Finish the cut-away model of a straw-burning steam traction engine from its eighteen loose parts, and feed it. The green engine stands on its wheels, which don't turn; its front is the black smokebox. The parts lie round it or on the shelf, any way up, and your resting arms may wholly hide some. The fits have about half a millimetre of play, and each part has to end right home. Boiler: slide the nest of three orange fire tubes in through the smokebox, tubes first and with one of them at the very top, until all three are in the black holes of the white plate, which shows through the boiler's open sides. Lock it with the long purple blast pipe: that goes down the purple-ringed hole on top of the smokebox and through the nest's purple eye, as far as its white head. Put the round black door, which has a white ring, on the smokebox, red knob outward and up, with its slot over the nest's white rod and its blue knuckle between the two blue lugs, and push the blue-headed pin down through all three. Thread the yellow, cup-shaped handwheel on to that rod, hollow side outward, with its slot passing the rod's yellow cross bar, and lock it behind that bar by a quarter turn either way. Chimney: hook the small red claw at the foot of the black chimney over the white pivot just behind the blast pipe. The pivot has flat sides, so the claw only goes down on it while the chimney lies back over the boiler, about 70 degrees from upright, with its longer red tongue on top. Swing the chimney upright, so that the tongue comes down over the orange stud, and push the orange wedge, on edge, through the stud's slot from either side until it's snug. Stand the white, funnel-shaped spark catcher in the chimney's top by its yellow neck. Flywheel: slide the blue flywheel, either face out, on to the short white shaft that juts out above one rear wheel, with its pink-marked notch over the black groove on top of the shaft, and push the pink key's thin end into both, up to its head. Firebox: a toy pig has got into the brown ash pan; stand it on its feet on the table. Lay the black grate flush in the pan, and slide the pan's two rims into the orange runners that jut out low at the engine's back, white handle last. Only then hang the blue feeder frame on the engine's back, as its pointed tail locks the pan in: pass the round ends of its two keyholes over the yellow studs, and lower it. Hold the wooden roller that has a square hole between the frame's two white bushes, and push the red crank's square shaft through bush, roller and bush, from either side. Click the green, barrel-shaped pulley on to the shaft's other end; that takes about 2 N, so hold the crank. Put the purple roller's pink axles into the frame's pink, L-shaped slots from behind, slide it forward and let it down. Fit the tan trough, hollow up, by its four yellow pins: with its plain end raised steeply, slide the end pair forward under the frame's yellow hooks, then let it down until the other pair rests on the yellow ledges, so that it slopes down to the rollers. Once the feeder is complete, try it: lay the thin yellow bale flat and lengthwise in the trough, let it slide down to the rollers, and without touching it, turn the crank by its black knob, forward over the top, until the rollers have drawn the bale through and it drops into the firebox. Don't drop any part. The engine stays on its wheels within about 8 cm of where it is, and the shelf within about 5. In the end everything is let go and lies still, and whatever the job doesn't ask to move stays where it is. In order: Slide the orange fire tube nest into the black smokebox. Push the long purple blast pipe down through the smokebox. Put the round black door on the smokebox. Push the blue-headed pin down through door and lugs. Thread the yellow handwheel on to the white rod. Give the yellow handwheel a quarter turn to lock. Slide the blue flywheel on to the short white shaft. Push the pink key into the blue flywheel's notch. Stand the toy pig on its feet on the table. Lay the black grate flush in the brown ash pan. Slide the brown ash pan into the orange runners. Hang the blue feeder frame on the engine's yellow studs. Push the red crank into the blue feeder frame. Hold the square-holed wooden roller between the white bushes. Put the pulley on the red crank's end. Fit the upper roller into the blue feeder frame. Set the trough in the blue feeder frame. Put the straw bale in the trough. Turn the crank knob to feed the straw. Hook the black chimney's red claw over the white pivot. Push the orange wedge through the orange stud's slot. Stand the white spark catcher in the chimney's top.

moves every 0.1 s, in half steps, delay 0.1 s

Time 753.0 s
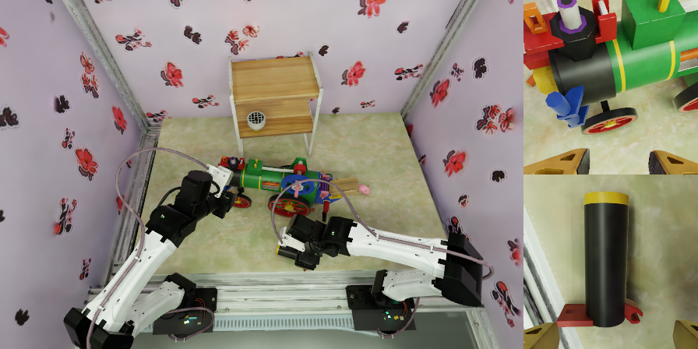C558 R528717317479596518526488596062 L472681351534565568589501454034

R493508492496496505500
R494506494
R495504496
R496500498 L500504500
